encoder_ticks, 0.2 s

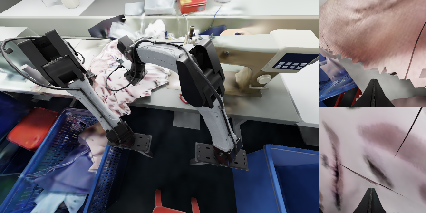R joints 55 129 113 -50 -9 -5, 289 243 94, 11 41 -90, 89 -45 -10, 0. L joints 47 122 95 -62 -10 -13, 258 529 41, -12 12 -99, 86 -48 -16, 0. Camera -87 2 556, 46 15 -87, 17 -98 -7
2673,3517,3338,1476,1950,1990,0,2586,3439,3130,1339,1938,1895,0

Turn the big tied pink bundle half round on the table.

2658,3574,3322,1540,1858,1956,0,2586,3439,3130,1339,1938,1895,0
